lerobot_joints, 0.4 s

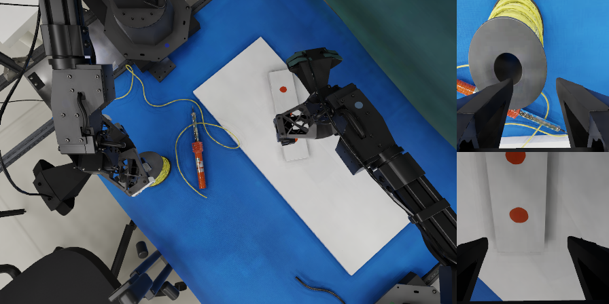R joints -11 32 -16 1 73 18, 95 22 95, 0 -1 -100, 87 -49 1, 65. L joints -39 1 22 0 61 53, -220 197 127, -1 0 -100, 5 100 0, 33. Camera -107 35 713, 7 9 -99, 77 -64 0
{"right_j1.pos": -11.0, "right_j2.pos": 31.6, "right_j3.pos": -16.5, "right_j4.pos": 1.2, "right_j5.pos": 73.2, "right_j6.pos": 18.3, "right_grip.pos": 100, "left_j1.pos": -38.9, "left_j2.pos": 1.2, "left_j3.pos": 22.3, "left_j4.pos": 0.1, "left_j5.pos": 61.4, "left_j6.pos": 53.3, "left_grip.pos": 51}

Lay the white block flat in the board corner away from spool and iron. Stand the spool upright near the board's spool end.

{"right_j1.pos": -10.7, "right_j2.pos": 31.9, "right_j3.pos": -16.5, "right_j4.pos": 1.2, "right_j5.pos": 73.1, "right_j6.pos": 18.4, "right_grip.pos": 100, "left_j1.pos": -39.0, "left_j2.pos": 1.6, "left_j3.pos": 22.3, "left_j4.pos": -0.1, "left_j5.pos": 61.3, "left_j6.pos": 53.1, "left_grip.pos": 50}
